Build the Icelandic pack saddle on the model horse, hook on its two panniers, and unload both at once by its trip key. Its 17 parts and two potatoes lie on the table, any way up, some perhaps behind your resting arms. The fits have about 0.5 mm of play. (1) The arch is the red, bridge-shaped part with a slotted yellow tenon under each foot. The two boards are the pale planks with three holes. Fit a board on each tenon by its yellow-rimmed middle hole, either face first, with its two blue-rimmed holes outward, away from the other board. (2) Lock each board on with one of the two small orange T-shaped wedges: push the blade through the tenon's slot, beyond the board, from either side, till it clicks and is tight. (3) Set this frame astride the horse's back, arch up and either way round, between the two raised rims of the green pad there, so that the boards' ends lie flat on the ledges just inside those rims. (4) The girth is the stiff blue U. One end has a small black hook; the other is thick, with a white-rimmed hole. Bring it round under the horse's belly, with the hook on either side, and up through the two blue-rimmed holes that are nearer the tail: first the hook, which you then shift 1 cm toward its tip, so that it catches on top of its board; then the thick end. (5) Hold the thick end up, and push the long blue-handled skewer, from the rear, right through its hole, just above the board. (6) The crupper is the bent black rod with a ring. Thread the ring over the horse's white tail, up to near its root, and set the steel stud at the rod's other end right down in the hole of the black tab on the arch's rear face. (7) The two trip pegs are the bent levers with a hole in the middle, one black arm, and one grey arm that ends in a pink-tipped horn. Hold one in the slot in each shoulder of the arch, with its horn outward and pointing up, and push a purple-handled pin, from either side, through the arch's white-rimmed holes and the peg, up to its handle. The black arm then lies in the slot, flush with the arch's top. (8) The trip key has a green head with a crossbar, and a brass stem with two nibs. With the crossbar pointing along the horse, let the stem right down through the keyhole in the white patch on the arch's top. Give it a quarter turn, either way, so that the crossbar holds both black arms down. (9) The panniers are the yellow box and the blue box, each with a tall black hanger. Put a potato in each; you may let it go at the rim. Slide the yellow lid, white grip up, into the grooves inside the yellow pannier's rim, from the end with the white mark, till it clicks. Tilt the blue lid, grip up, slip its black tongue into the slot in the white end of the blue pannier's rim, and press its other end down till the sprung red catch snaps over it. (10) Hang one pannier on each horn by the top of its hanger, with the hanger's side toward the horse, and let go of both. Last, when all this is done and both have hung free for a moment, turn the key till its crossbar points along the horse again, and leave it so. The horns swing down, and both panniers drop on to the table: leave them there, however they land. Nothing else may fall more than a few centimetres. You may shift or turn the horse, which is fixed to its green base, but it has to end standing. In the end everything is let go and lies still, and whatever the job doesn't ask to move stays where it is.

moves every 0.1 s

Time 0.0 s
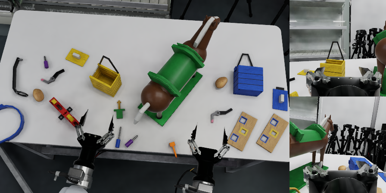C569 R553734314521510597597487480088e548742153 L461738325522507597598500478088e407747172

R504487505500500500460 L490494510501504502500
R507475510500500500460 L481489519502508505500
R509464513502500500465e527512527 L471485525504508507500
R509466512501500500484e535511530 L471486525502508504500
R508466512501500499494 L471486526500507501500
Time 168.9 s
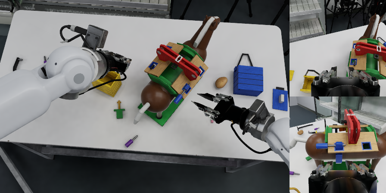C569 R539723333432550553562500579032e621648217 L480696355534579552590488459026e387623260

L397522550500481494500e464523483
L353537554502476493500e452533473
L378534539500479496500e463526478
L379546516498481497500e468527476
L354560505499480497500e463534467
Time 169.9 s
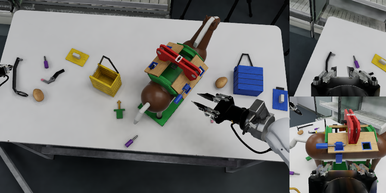C569 R539723333432550553562500579032e621648217 L373739367508578562597480513026e357649237

L463522485499495500500e493509489
L470518487498496500500e495507492
L494503498
L498498501
L498499501
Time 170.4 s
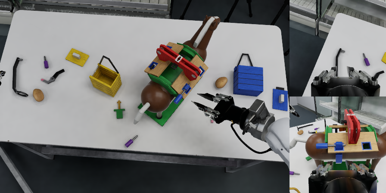C569 R539723333432550553562500579032e621648217 L365744363506579561596480517026e356651235

L498499501
hold
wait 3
L500514500
L500525500
L500530498
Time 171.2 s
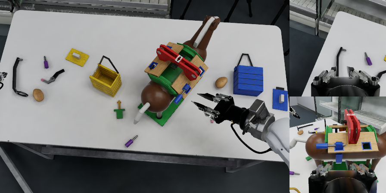C569 R539723333432550553562500579032e621648217 L365750364506579561596479517026e356652237

L499518498
L499513499
L499512501e504495509
L500514500e505495510
L499512499
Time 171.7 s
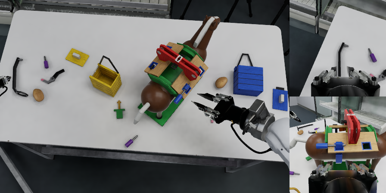C569 R539723333432550553562500579032e621648217 L365757364506579561596480517026e358651241

L499509500
L499509499
L500508500
L500508500
L500507500
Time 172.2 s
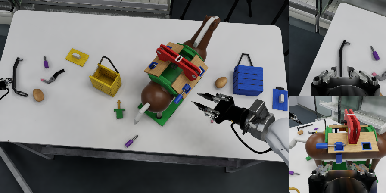C569 R539723333432550553562500579032e621648217 L365761364506579561596480517026e358652242

L500504500
hold
hold
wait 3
L500507506
L500512510500499501500
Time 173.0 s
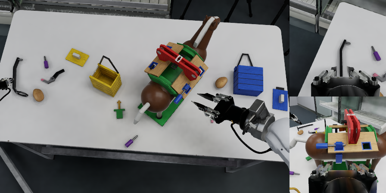C569 R539723333432550553562500579032e621648217 L365763365506579561596480517026e359653244

L499513510
L499508506
L499506505
L500506506
L500507506
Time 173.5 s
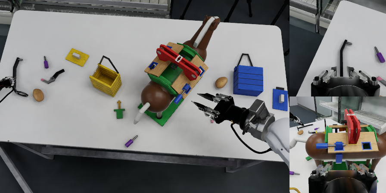C569 R539723333432550553562500579032e621648217 L365767368505579561596481518026e362654250

L499506505
L499505504
L500505504
L500505504
L500504503
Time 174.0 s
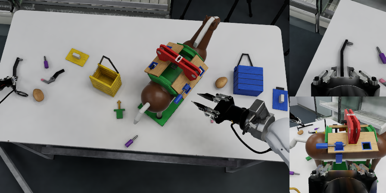C569 R539723333432550553562500579032e621648217 L365770370505579561596481518026e363655253

L500501502501500500474
L500500501501500500474
L501500500500500500484
L501500499500500500493
L501500499500500500493
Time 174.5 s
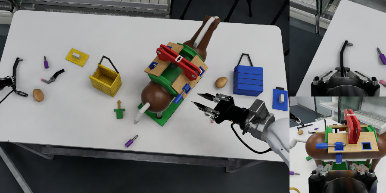C569 R539723333432550553562500579032e621648217 L365770371504579562596481518008e363656253

L501501499500500499493
hold
hold
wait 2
R497503496507495498500 L499490499
R495506492513491495500 L499479499
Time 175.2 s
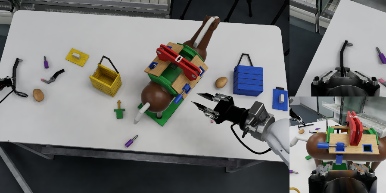C569 R539723332431548553557492582032e621649217 L365769370505579561596480518008e363655252

R493509489513489495500 L500471502
R492507490513488495500 L502470504
R493508491513488495500 L506468499503503506493
R493506492513488495500 L511465496506506512493
R493505491513488495500 L521467492507510513493
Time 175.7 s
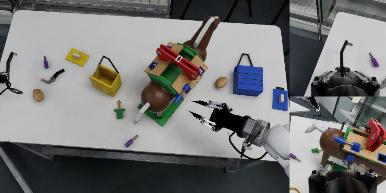C569 R535727327424543548536467587032e622650219 L366754369499576565599491512008e360650244

R493504492513488495500 L524470490506511514493
R492504492513488494500 L525474488505511514493
R492503492513488494500 L527476488505512513493
R491502491512487495500 L526480487506512513493
R491502491512487494500 L525482487506512513493
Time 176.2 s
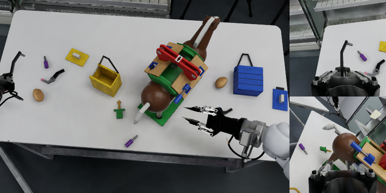C569 R530729322418542539510444582032e621650222 L375743362494568573598517493008e356647233

R491501492512487493500e501507503 L527485486505513512493
R490500492512487494500e502509502 L527486486506513512493
R489499492512488494500 L527489484506512512493
R489499492512488494500 L528490484506513512493
R486496490512486494500 L528491485507513512493
